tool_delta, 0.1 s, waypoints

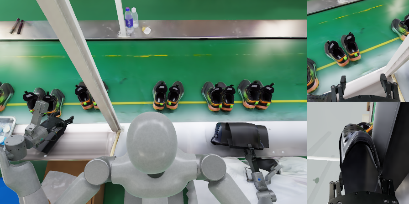R 555 1055 258, -14 -6 99, 8 99 7, 65. L -432 823 356, 27 58 77, 94 1 -33, 70. Camera 1185, 1 88 47, 100 -1 0

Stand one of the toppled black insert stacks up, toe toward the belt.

R500472502499500500494
